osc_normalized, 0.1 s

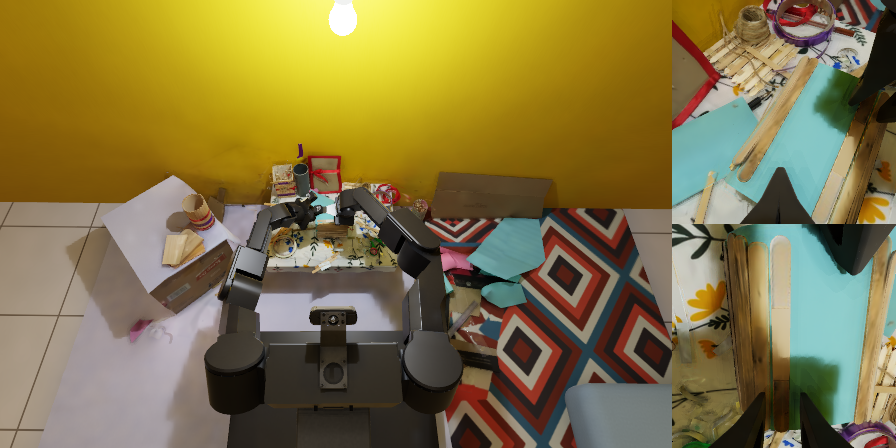R 584 -25 99, 17 13 -98, 98 1 18, 20. L 611 59 98, 40 -70 -59, -87 -50 0, 0. Camera -115 -2 1321, 49 0 -87, 0 -100 1

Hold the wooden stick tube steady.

[0.000, 0.000, 0.000, 0.000, 0.000, 0.000, 0.57, 0.000, 0.000, 0.000, 0.000, 0.000, 0.000, 1.00]
